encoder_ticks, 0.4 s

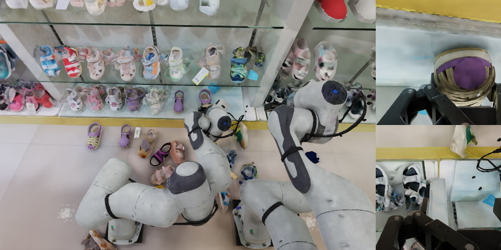R joints -3 -63 -8 -161 -3 127 -8, 347 -364 405, 48 0 -87, 1 100 0, 88. L joints 72 -67 -115 -118 -37 169 -49, 566 -90 130, 75 15 -64, -19 98 0, 62. Camera -192 9 1108, 54 1 -84, 3 -100 0
2010,1326,1954,216,2010,3488,1953,88,2863,1282,743,702,1632,3967,1493,62

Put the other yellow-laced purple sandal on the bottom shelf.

2010,1326,1954,216,2010,3488,1953,88,2887,1180,726,754,1616,3992,1432,23
